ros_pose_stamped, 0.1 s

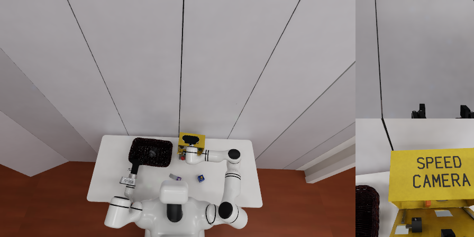R 398 -88 173, 37 -4 -93, -10 -99 0, 0. L 389 265 152, 97 -14 19, -12 -98 -14, 62. Camera -96 -8 1435, 52 1 -85, 4 -100 1
right_pose: {position: {x: 0.3984, y: -0.0881, z: 0.1726}, orientation: {x: 0.981, y: -0.050, z: 0.187, w: 0.010}}
right_gripper: {position: 0.0000}
left_pose: {position: {x: 0.3893, y: 0.2650, z: 0.1523}, orientation: {x: 0.629, y: -0.091, z: 0.772, w: 0.000}}
left_gripper: {position: 0.0620}

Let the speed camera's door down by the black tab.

right_pose: {position: {x: 0.3695, y: -0.0860, z: 0.1524}, orientation: {x: 0.980, y: -0.046, z: 0.196, w: 0.009}}
